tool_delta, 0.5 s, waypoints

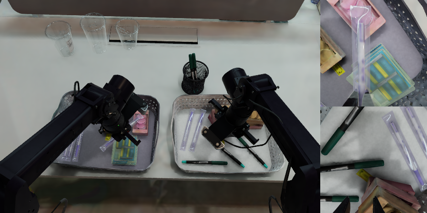R 204 766 341, -10 99 -3, -65 -4 76, 22. L -108 754 335, 9 99 14, 73 3 -68, 9. Camera 870, 1 87 49, 100 -1 0

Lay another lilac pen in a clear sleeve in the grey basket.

R543594508505501446501 L430399511521503438494
